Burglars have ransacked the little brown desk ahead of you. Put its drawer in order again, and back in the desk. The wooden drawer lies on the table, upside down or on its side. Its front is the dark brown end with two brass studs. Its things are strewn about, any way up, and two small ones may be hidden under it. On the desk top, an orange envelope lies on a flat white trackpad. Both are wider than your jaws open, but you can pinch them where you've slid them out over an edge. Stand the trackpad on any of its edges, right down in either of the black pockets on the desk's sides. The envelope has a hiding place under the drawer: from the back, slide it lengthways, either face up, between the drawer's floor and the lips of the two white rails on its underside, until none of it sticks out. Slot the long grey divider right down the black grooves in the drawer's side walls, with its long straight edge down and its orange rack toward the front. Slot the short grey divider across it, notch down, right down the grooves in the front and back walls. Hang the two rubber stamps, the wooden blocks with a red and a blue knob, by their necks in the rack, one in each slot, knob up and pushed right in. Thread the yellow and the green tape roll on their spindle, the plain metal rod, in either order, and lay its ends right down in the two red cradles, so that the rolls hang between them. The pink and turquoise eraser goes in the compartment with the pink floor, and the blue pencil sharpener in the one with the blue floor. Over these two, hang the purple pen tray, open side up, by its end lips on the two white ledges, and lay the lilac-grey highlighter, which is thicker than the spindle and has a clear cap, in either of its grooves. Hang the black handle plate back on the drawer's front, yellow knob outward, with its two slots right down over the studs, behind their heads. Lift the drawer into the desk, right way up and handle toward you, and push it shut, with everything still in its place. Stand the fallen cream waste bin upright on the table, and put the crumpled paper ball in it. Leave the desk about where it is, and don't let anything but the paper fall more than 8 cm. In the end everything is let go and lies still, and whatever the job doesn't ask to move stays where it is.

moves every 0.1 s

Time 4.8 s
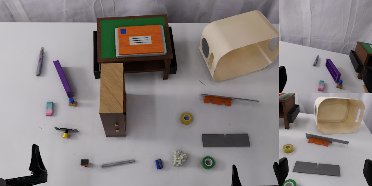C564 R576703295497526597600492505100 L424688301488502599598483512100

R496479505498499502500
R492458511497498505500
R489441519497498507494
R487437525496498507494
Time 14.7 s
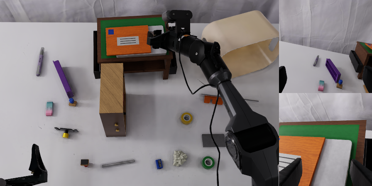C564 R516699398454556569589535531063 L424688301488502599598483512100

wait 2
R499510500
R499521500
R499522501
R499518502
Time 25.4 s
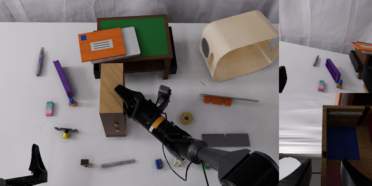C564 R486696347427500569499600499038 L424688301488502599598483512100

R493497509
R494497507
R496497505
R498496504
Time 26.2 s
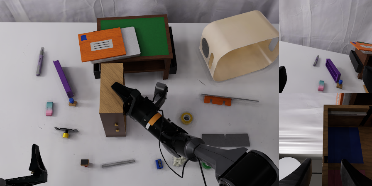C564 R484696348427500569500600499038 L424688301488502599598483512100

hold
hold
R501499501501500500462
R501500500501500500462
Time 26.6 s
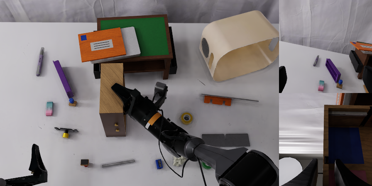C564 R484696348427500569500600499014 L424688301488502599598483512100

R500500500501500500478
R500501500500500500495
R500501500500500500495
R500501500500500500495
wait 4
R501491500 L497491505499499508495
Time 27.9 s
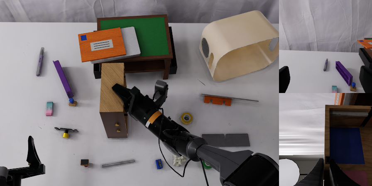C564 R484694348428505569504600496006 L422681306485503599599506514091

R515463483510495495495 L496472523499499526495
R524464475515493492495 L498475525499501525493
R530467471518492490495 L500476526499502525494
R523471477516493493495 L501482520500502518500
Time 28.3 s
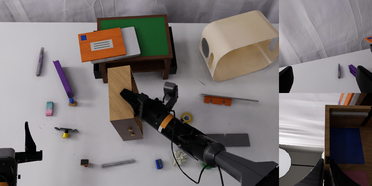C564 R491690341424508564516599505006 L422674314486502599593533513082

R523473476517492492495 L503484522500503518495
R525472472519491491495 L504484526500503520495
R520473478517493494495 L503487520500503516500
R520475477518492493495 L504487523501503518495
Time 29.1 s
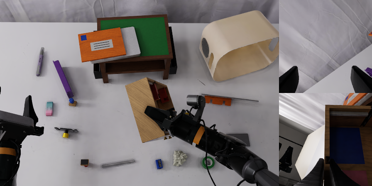C564 R508686327416514552537586536006 L425669332496501600571570502067

R522489475522489486495 L515497540501509523495
R520493478522488486495 L517501540501510523492
R519496481522488485495 L517504540501511523494
R512494486516491490495 L514503527501509515500
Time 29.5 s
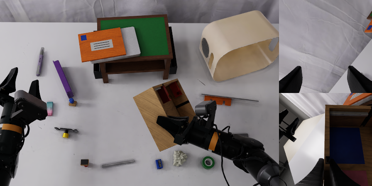C564 R515688321413519545544571555006 L429672346506504600551586494059

R510496488516492491495 L516505525502510514494
R511499489517492490495 L517510528502511515494
R510498492516493491495 L514508524502509512500
R509501493516493490495 L516512524502510513494
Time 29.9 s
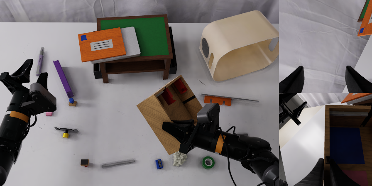C564 R518691319412524541547559566006 L434676354516505599536592489052

R509503494517492489495 L519515526502512513494
R507502495516493491495 L517514523502510512500
R507505497516493491495 L518517521502511512494
R507509498516492490495 L520521522503513512494
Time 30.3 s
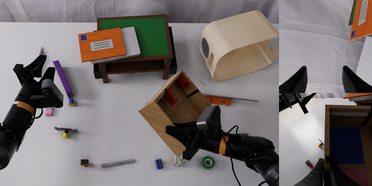C564 R521695318412529538547545576006 L438682362526508596522597486045

R506509499515493490495 L520520519502513510500
R506510499515493490495 L521523517503513510494
R505511500515493490495 L521525516503513510494
R506511502515494490495 L520525515503513509500
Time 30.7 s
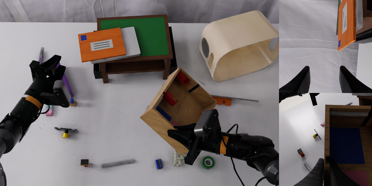C564 R522700317413534535545530584006 L444691368539511592508599485038

R504506502512496493495 L515516509502510506500
R504504502511497494495 L514513506502509504494
R504504503510497494495 L512512505502508503494
R504504503509497494495 L511513504502507503500
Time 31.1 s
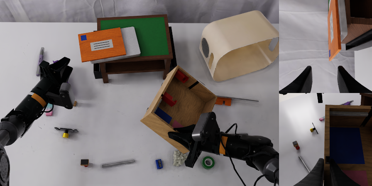C564 R523703317414537534543521588006 L448697370547512588501599486033

R504503503509497495495 L510512503502506503500
R504501503508498496495 L509509503502506502500
R503500503508498496495 L508507503502505502500
R503499503508498497495 L508506503502505501500
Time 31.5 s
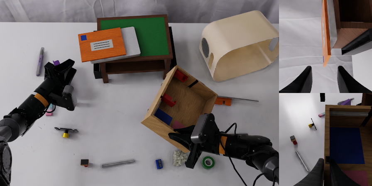C564 R523705318414539533542516589006 L450701371551513585498599486033

R503499503507498497495 L507506502501504501500
R503499503507498497495 L507506502501504501500
R503498503507498497495 L506504502501504501500
R502497503506499498495 L505502501501503500500
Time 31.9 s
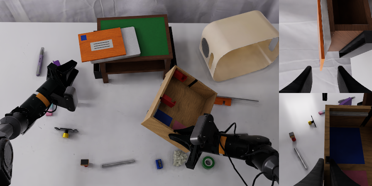C564 R524707318415541533541513590006 L451703371554514583495599487033

R502495503506500499495 L504500500
R502495503505500499495 L503499500
R502494503505500499495 L503499500
R501494503505500500495 L502499501
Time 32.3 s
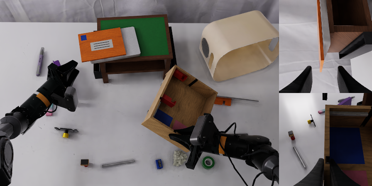C564 R524707318415541533541511591006 L452703371554513583496599487033

R501494502504500500495 L502499501
R501494502503500500495 L502499500
R501495502
R500497501
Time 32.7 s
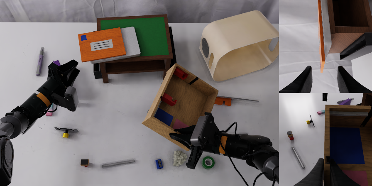C564 R524707318415541534541509591006 L452703372555513583496599488033

R500498501
R500498501
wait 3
L504500507
L509501514
L511501518500499499500
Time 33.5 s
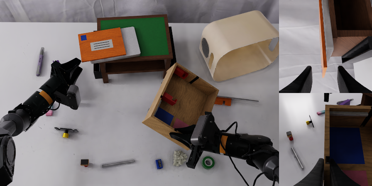C564 R524706318415541534541508591006 L455703374556512582495599489033

L508503518499497499500
L504503516499496499500
L500503511499497500500
L499502510499497500500
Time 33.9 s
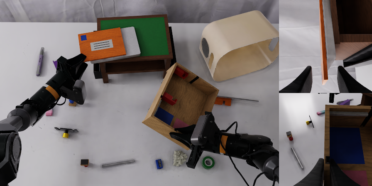C564 R524706318415541534541508591006 L458703378556511582496599489033

L499502510
L500502510
L500502510
L501502510
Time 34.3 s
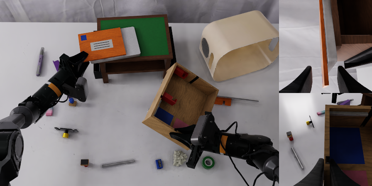C564 R524706318415540534541508591006 L459703380556511582496599490033

L500502509
L498502507
L496502505499497499500
L496502504499497499500
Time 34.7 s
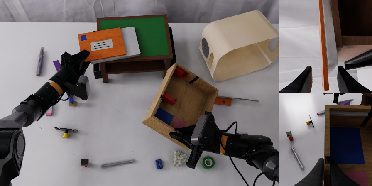C564 R524706318415540534541508591006 L460704381555511583496599490033

L496501503
L496501502
L496501502
L497501502
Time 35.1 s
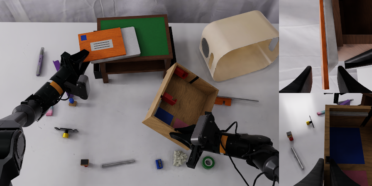C564 R524706318415540534541508591006 L459704382554511583497599489033

L498501501
L498501501499500500467
L499501500500500500467
L500500500500500500483
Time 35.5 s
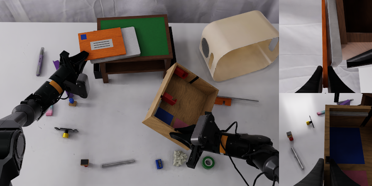C564 R524706318415540534541508591006 L459702382554509584498600490006

L500504499498500501495
L500506499498500501495
L500506499498500501495
L500505499
L500505499
L500505499
L500505499
L500504499
L500503499
L500503499
L500503499
L500503499
L500502499
L500502499
L500502499
L500502499
L500502500
L500502500
L500502500
L500502500
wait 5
L499492499
L498482499
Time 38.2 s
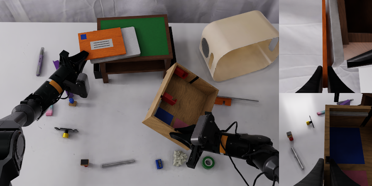C564 R524706318415540534541508591006 L459702382554510584498599489005

L506468490501507504495
L515456481502513506495
L523451473504520508495
L529448469506524508495
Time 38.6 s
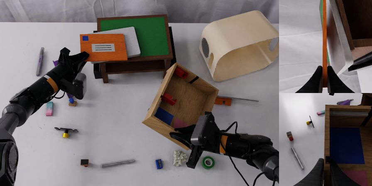C564 R524706318415540534541508591006 L462696376561521576485598485005

L532453467508526507495
L533458466509527505495
L534470465509527503495
L532479466508526502495
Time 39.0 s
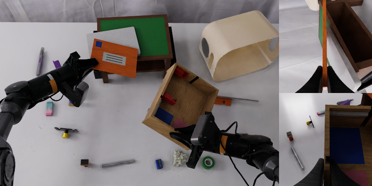C564 R524706318415540534541508591006 L469692367575528560471595492005

L527483471507521500495
L524489474506519500495
L522492477505517499495
L519489482505514497495
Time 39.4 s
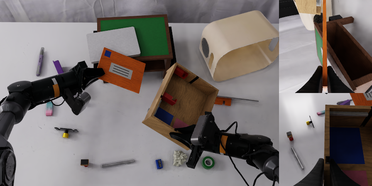C564 R524706318415540534541508591006 L474696361581533549463593498005

L517487485505512496495
L516485487505511495495
L515483488505510494495
L514483488504510494495
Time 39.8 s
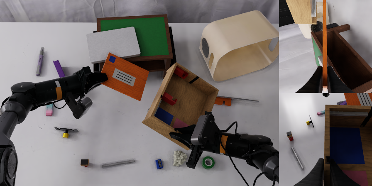C564 R524706318415540534541508591006 L476699359583535544461592501005

L513483488504509494495
L513483489504509494495
L513481490504509494495
L512479492504507493495
